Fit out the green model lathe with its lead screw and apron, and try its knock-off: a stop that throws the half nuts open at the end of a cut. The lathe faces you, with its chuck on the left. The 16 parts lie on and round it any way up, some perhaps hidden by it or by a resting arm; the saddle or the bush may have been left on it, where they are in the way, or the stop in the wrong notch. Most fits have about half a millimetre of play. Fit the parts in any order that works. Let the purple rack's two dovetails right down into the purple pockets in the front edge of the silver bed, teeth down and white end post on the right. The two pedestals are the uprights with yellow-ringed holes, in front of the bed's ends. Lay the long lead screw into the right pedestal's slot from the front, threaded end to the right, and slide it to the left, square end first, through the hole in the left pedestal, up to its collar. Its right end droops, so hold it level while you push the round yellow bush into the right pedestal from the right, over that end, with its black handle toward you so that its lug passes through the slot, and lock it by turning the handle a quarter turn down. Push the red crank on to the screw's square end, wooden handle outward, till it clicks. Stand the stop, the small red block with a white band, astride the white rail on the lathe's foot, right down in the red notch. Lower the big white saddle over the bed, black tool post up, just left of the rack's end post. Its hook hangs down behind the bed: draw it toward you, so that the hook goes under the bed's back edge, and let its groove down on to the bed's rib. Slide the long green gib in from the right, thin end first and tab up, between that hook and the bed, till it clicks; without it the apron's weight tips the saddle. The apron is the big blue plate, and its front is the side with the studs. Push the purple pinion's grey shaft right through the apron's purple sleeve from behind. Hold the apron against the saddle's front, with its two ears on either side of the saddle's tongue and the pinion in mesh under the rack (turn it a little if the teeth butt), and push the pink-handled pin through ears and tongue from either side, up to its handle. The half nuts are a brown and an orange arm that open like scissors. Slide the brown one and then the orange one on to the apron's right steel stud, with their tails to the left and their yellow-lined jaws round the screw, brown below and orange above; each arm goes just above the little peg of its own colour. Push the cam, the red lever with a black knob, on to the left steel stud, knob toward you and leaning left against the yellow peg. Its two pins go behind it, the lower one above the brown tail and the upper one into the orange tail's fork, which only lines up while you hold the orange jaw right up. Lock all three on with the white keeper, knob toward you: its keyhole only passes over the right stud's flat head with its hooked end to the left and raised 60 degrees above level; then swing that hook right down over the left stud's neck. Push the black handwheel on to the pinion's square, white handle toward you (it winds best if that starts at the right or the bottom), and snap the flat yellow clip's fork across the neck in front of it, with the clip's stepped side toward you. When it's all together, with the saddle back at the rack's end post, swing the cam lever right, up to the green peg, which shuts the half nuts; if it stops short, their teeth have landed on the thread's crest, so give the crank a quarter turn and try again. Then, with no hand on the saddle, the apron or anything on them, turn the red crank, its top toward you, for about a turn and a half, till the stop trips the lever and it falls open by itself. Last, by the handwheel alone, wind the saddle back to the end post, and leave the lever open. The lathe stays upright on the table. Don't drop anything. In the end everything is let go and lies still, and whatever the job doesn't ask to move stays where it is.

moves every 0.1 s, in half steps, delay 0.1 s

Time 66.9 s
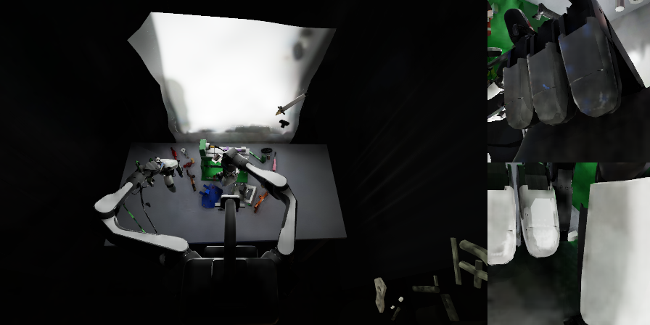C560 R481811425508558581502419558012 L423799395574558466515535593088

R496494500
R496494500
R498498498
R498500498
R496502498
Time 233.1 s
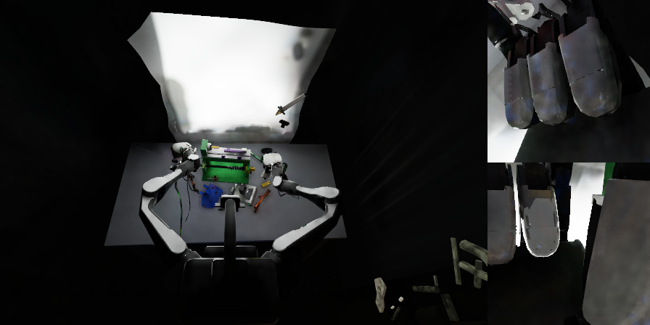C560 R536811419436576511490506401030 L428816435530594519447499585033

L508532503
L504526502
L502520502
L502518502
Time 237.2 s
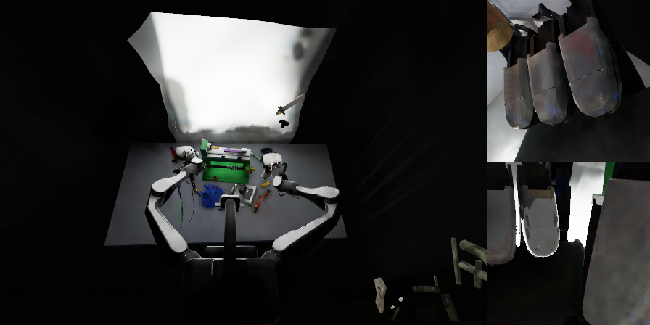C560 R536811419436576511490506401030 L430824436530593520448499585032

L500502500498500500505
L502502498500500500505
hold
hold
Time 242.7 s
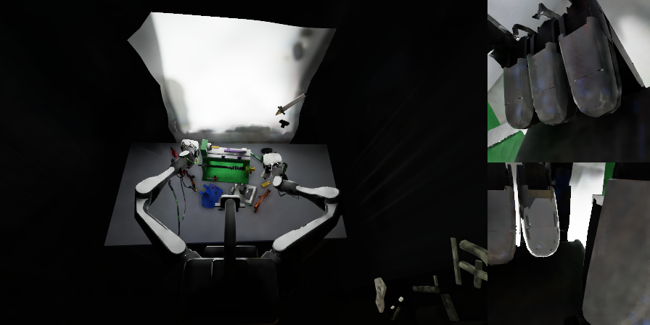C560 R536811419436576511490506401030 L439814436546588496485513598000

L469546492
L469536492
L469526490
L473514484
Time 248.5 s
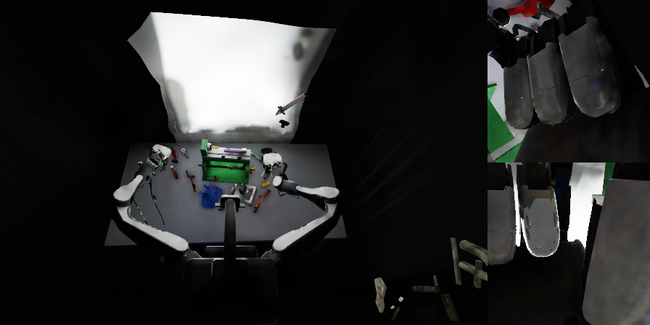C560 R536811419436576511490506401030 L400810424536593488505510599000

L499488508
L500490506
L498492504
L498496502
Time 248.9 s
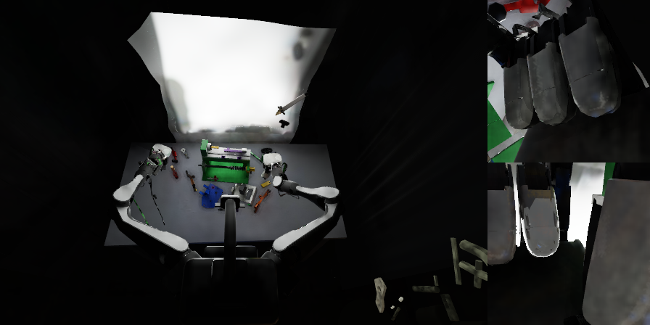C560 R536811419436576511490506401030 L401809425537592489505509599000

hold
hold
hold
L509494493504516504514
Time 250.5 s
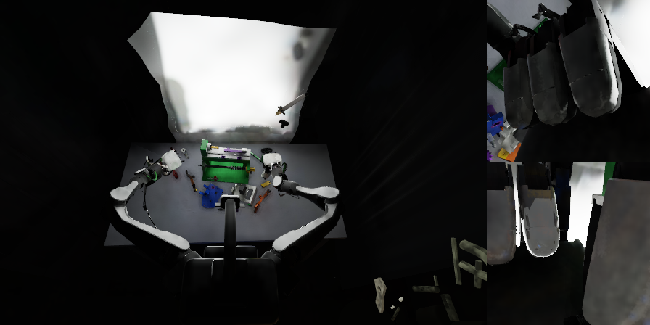C560 R536811419436576511490506401030 L411807418509599494572497570028

L517522487506530506506
L513520489504522504505
L509516493504518504500
L507516492504516504500
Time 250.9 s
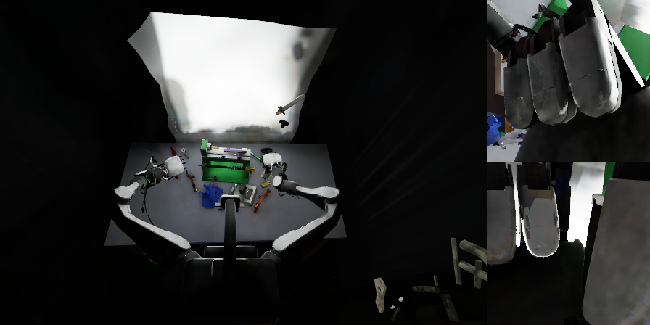C560 R536811419436576511490506401030 L414810416504600498583498556029

L507516492504514504500
L509518493502514504500
L509518493502516504500
L506512496502510502500
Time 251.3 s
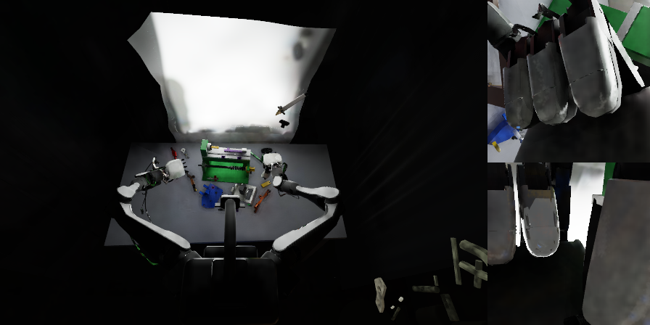C560 R536811419436576511490506401030 L415812415501600500588499547029

L502506498
hold
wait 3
L500522498
L500536498
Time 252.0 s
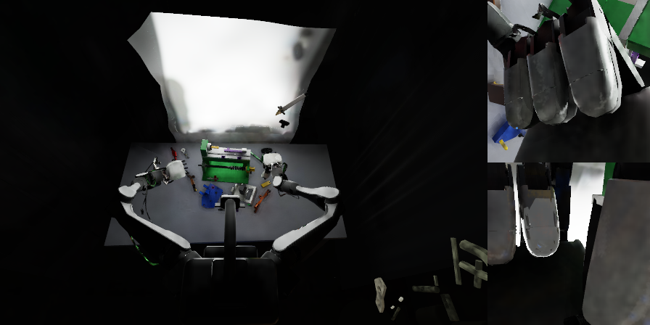C560 R536811419436576511490506401030 L415814415501600501589499546029

L502540496498498498500
L504534496
L502528498
L500524498
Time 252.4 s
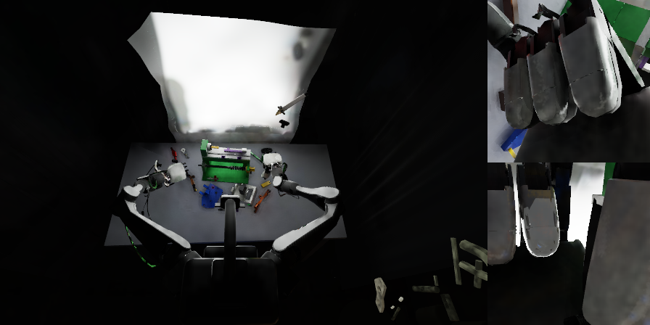C560 R536811419436576511490506401030 L415820415501600501588499547029

L500520500
L500512500
L502512500
L500514500
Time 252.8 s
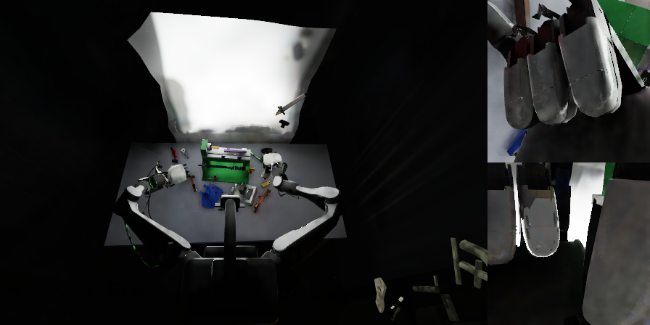C560 R536811419436576511490506401030 L415823415501600501589499547029

L500516500
L500514500
L502510498
L502508496
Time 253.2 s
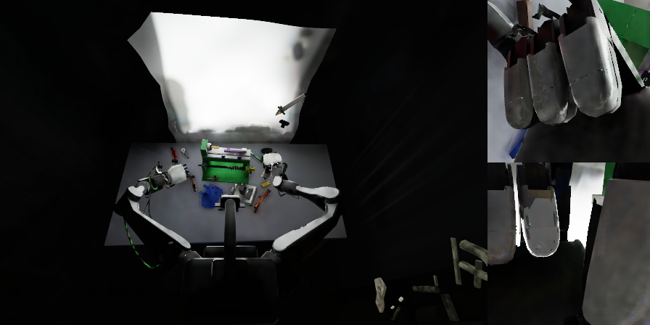C560 R536811419436576511490506401030 L415824416502600501588497546029

L504508496
L502508496
L502508496
L502508496
L502508496
L502506498
L502506498
L500506498
L500506498
L502506498
L502506496
L502506496
L502506496498500502468
L500506498498500502468
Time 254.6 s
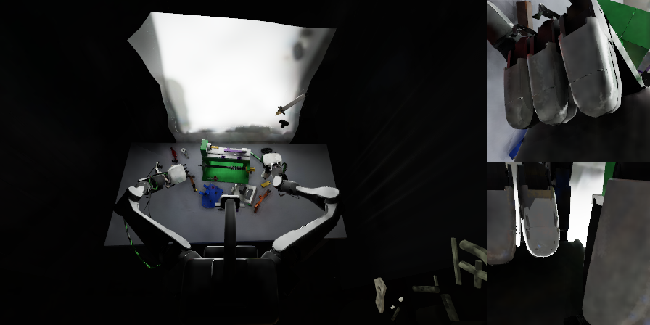C560 R536811419436576511490506401030 L415824416501600501588499547021

L504504498500500500481
L506500498500500498489
L506500498500500498489
L504500498498502498489
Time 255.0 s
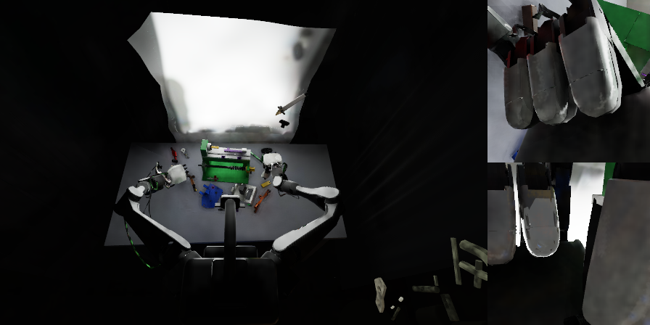C560 R536811419436576511490506401030 L414825416500600501588499547015

L504500498
L504500498
hold
hold
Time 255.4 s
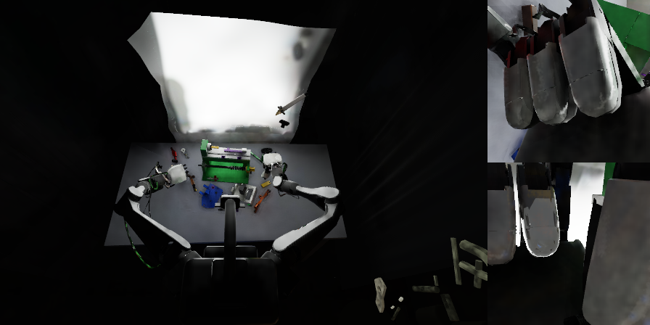C560 R536811419436576511490506401030 L414825416501600501588499547015

hold
R488492475500498498500 L502482498
R476484448502498496500 L500464498
R467482437502496496500 L494454500
R461480435502496496512 L487448513502494496490
R461480435502496496512 L482448519499490490490
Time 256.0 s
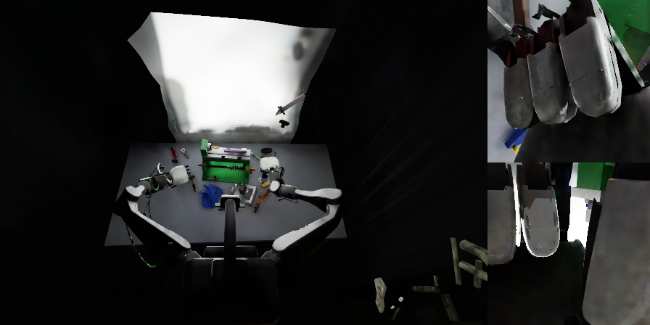C560 R531808409439578511493508401032 L418821413504600497589498545015

R459480439502496498510 L484452521499492488490
R455482440502496498519 L488464519499492486490
R450482442504496498518 L492474519497488482490
R446484442504496498514 L494480520496488480490
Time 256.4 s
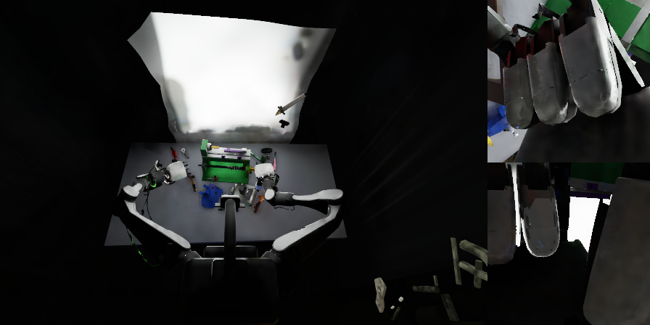C560 R525805399442580512495511401045 L419816414517598492585490551015

R440488441502496496525 L497482518494490479490
R436490441502494494522 L496482520494490477490
R438490447502494496517 L494482522496490480490
R431500456500494494532 L494482520496490480490
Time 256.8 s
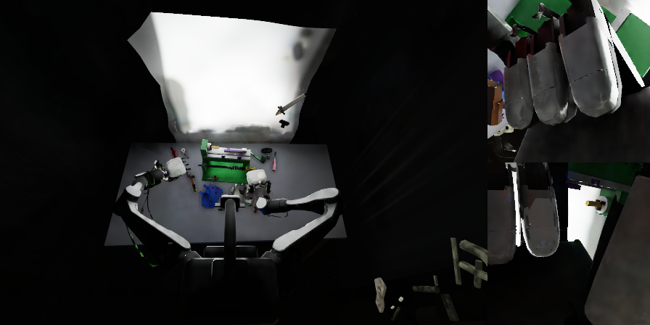C560 R514803388445583512499514401062 L422815415534593485580479557015

R426506468503494488529 L496482520496488478490
R428508474503494490521 L495482518495490482490
R428520494501494490513 L495482518495490482490
R434532519501494486509 L494482520496488480490
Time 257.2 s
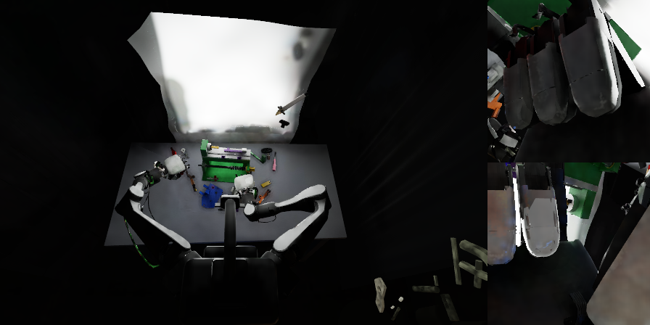C560 R502805383452587510505514401086 L425814416550584481572471563015

R442532530501496486506 L494482520495490482490
R459536543499496488505 L495484518495490482490
R475538558499496488500 L496482520496488480490
R489536563501498488500 L495484518495490482490
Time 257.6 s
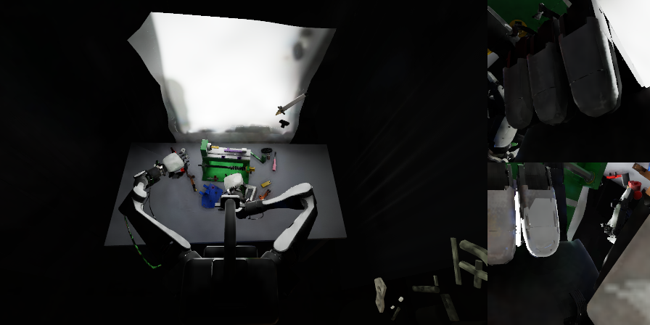C560 R493812390460592508511513401088 L428812418565574479562465570015

R499520540500500494500 L499482518494488477490
R501508518 L502480520490486471490
L502482520490486469490
L502484520490486469490
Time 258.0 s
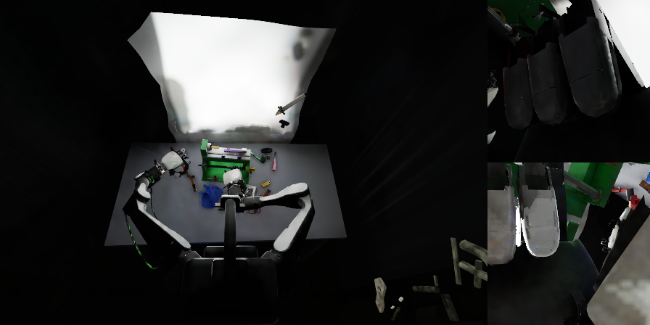C560 R494814396463593509510514401088 L431810420580556478548461578015

L503484518490486469490
L505484518490484469490
L504484520490484469490
L504486520488484471490
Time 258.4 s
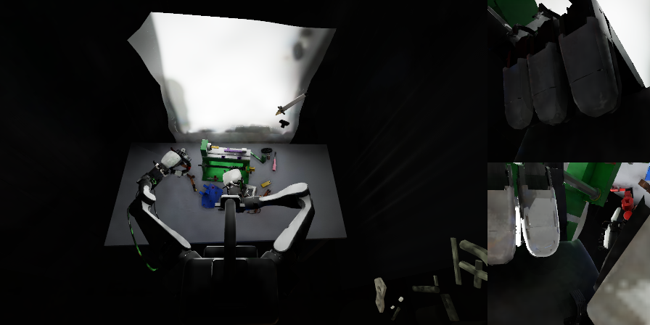C560 R494814396463593509510514401088 L435808421593531481531459586015

L503486518490486473490
L501486516492488475490
L497488516495490482490
L499488516495490486490
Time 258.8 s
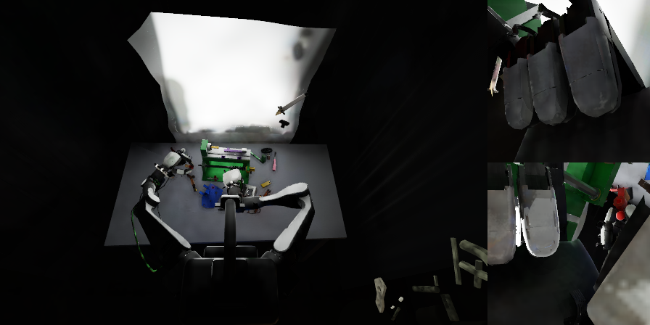C560 R494814396463593509510514401088 L438807423598511486518463591015

L499486514495490486490
L499484514493490483490
L503490508493492483490
L502496504497496492490
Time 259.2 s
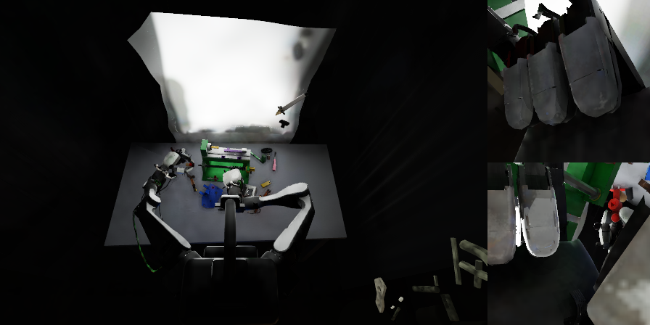C560 R494814396463593509510514401088 L438804425600500492508465593015

hold
L502504500
L502504500
hold
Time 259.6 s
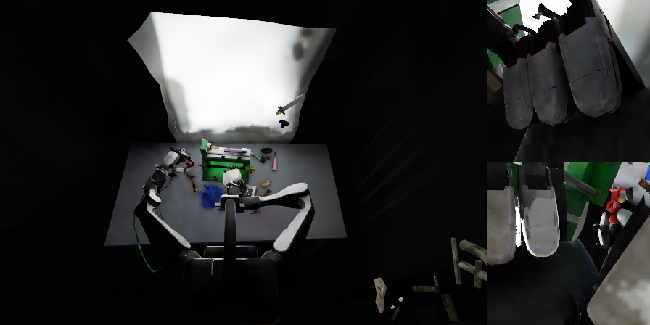C560 R494814396463593509510514401088 L438804425600499492507465593015

L502504500
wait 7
L508504501494498500490
L514504501492496497490
L516504501490498495490
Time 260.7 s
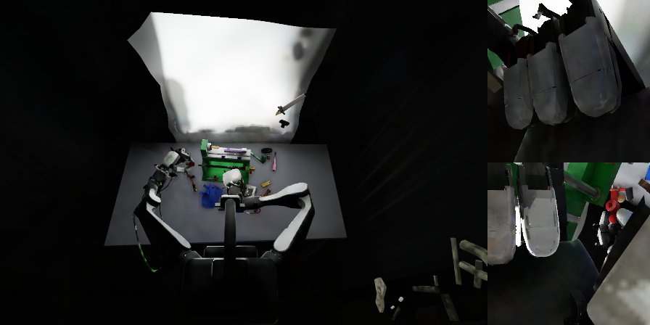C560 R494814396463593509510514401088 L439804426600500494505466594015

L520502498489500493490
L522502496490500495490
L521504494492500495490
L515502493494500494490
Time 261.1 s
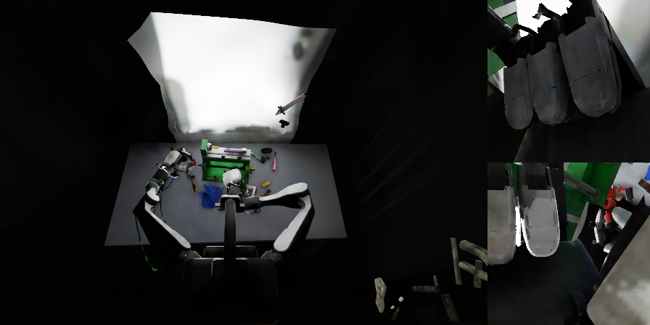C560 R494814396463593509510514401088 L441804427600498495504470595015

L508502495496500496490
L509504493
L509504493
L506504494496502496490
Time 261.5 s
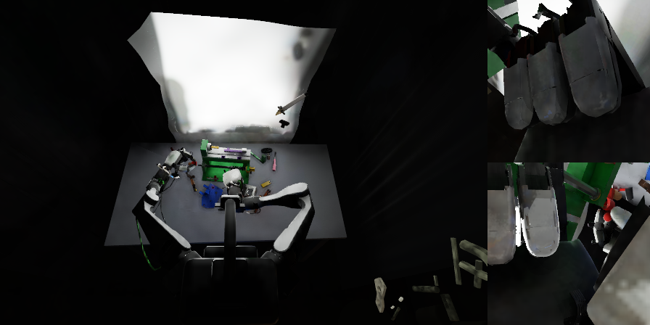C560 R494814396463593509510514401089 L441804427600497496503470595015

L504504494
L504506496
L504506496
L504506496
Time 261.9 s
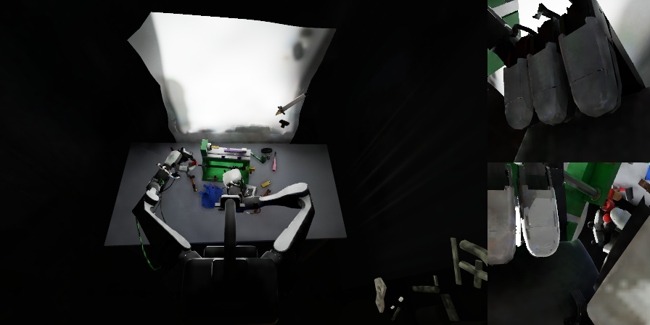C560 R494814396463593509510514401089 L441804427600495496503471596015

L504506496
L504506496
L504506496
L504506496
L504506496
L507510492494502500490
L507514489490504499490
L507514490492504499490
L505514492
L505514492
L505514492
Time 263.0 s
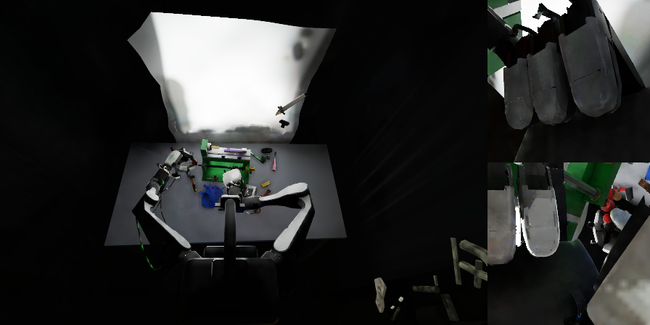C560 R494814396463593509510514401089 L442803426600494495504473596015

L505514492
L505514492
L505514492
L505514492
L505514492
L505514492
L505514492
L505514492
L505514492
L504516494494502502490
L504516494492502503490
L504516494494502504490
L504516494494502502490
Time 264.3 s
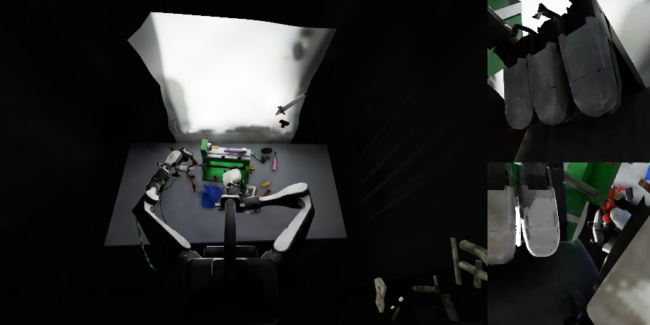C560 R494814396463593509510514401089 L442804426600495494504474596015

L504514494
L502514494
L502516494
L504514494
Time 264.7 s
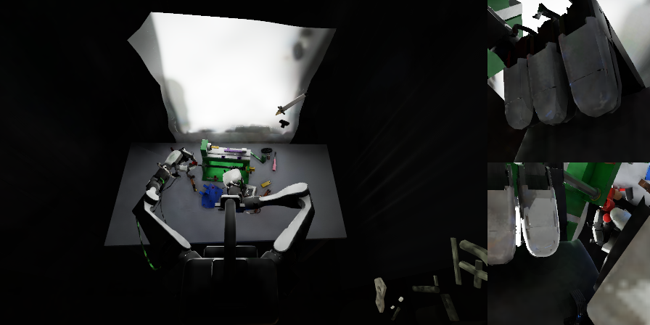C560 R494814396463593509510514401089 L442804426600494494505474597015

L504516494
L504516494
L504516494
L504516494
L504516494
L504516494
L504516494
L504512494482502503490
L506508496468502503490
L504508498460500503490
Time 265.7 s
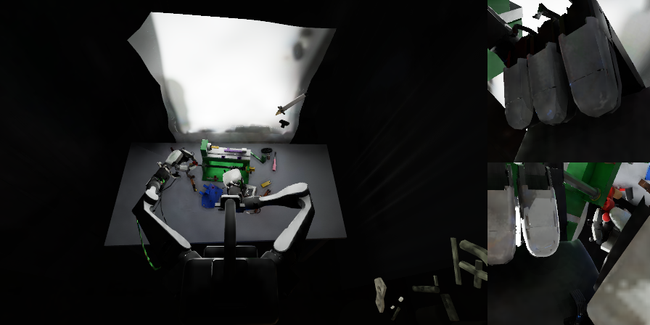C560 R494814396463593509510514401089 L444804426600493493506484599015

L494508502461500505490
L490504503479500506490
L490502501497502510490
L490502499501502508490
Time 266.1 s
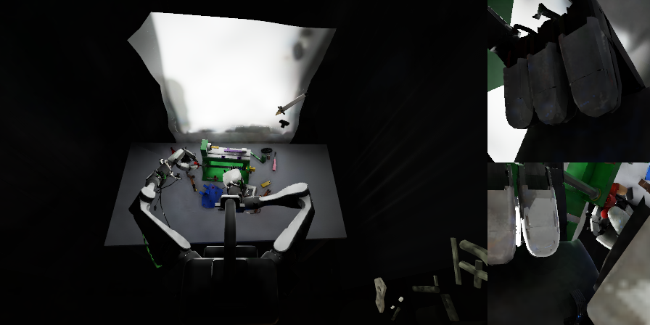C560 R494814396463593509510514401089 L444805426599491495505503600015

L490502499501502508490
L490502499501502508490
L490504499504502506490
L492502499
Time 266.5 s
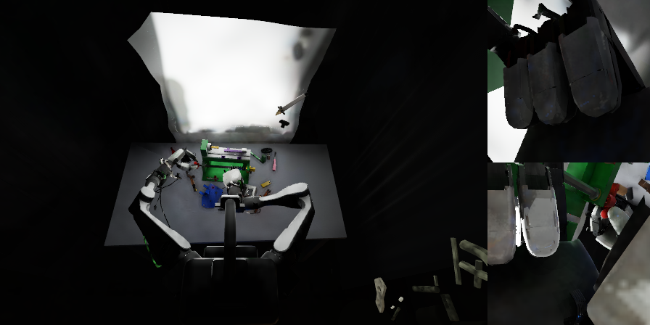C560 R494814396463593509510514401089 L444805426600492494506503600015

L492502499
L492502499
L494502500
L498496504
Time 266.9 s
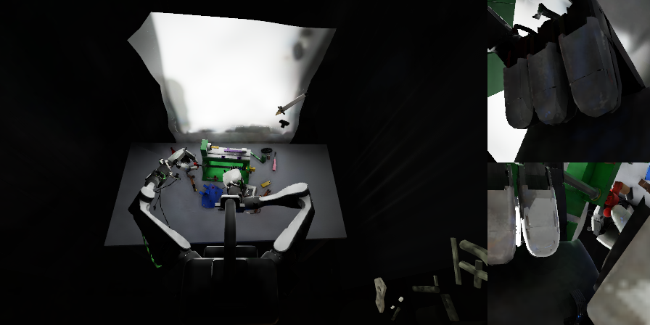C560 R494814396463593509510514401089 L444808425600497492508503600015

L497484510500496494490
L497486508
L497488508
L498490506
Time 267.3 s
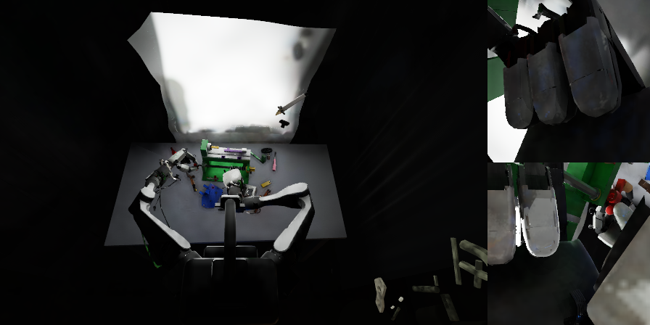C560 R494814396463593509510514401089 L444807425600495493507504600015

L496494504
L498496504
L498496502
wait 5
L500494504512498505490
L498488506521498508490
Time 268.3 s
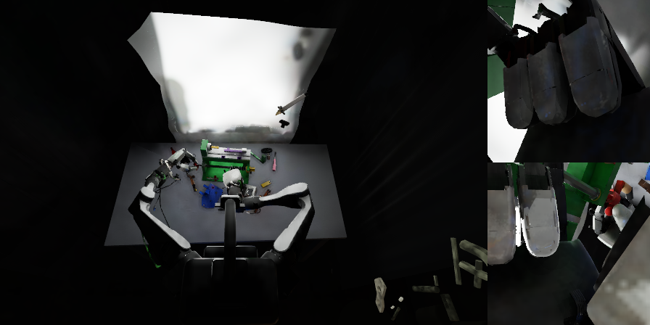C560 R494814396463593509510514401089 L443807426600497494506500600015

L500490502512500503490
L500496498
hold
hold
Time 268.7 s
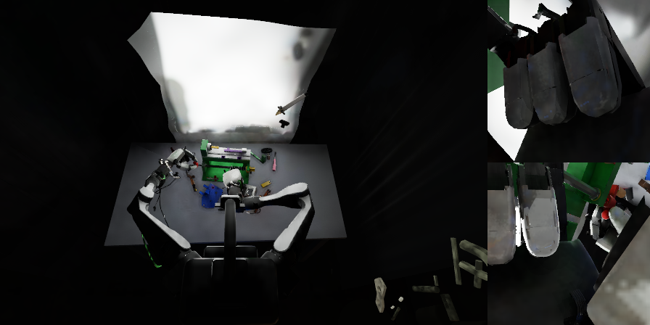C560 R494814396463593509510514401089 L443805426600498494506495600015

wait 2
L506502498498500504490
L512502497495502508490
L512500497500502504490
L510496497506500500490
L508498495508500499490
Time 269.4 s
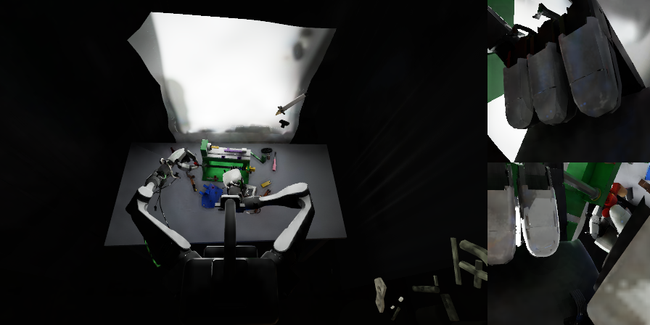C560 R494814396463593509510514401089 L444806426600503494506495600015

L511500493506502496490
L508498497
L506498498498502498490
L506498502494500500490
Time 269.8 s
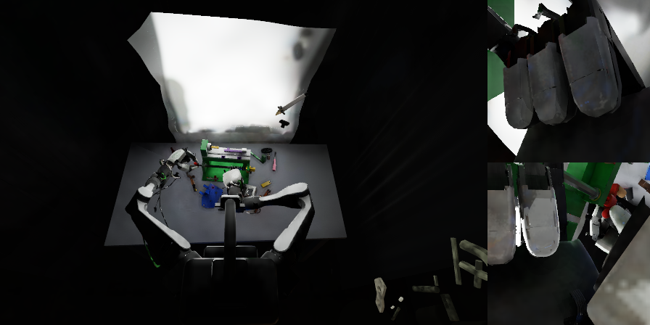C560 R494814396463593509510514401089 L444805426600502494506493600015

L506498504490500501490
L506496504488500501490
L504496506488500501490
L506498506488500499490
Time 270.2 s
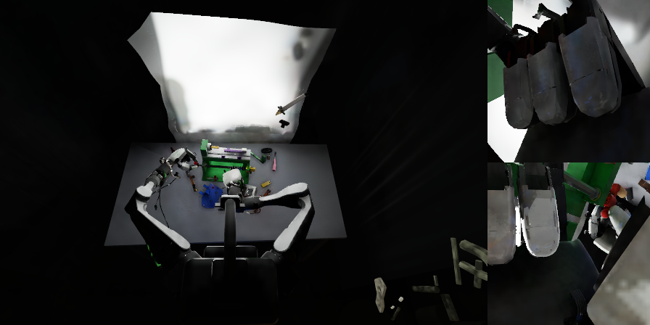C560 R494814396463593509510514401089 L444805426600503494506501600015

L506500504490500499490
L508502501498502498490
L510504495506502496490
L513504493510502497490
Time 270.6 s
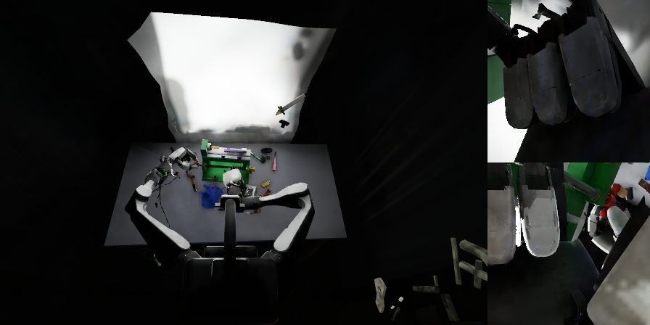C560 R494814396463593509510514401089 L444805427600503494506503600015

L511502491510502497490
L511502491508502497490
L513502491506502496490
L515502493
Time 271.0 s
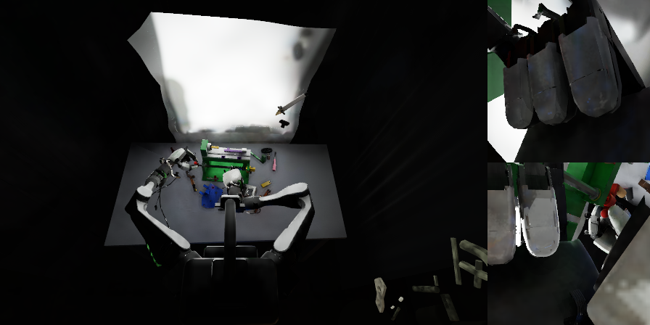C560 R494814396463593509510514401089 L444805427600503495505496600015

L516500495498502498490
L514500495
L514500495
L514500495
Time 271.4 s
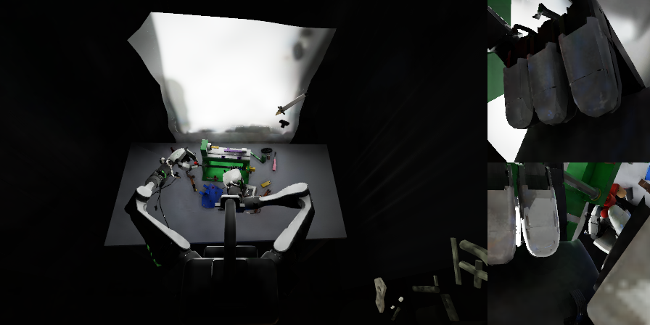C560 R494814396463593509510514401089 L444805427600504496505497600015

L514500495
L514500495
L514500497
L512500497
L512500497
L510500497
L510500497
L510500497
L508500497
L508500497
L508500497
L506500498
